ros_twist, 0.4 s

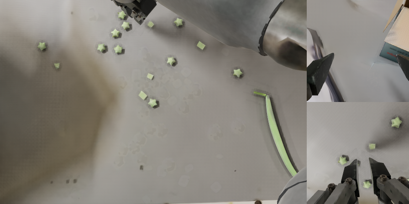R 478 -94 34, 1 0 -100, -61 -79 0, 19. L 289 580 254, 71 -39 -59, -47 -88 1, 88. Camera 146 -197 857, 21 8 -97, 3 -100 -8

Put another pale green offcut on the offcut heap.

right_twist: {linear: {x: 0.000, y: -0.025, z: -0.001}, angular: {x: 0.00, y: 0.00, z: -0.16}}
right_gripper: {position: 0.019}
left_twist: {linear: {x: 0.000, y: 0.000, z: 0.000}, angular: {x: 0.00, y: 0.00, z: 0.00}}
left_gripper: {position: 0.088}
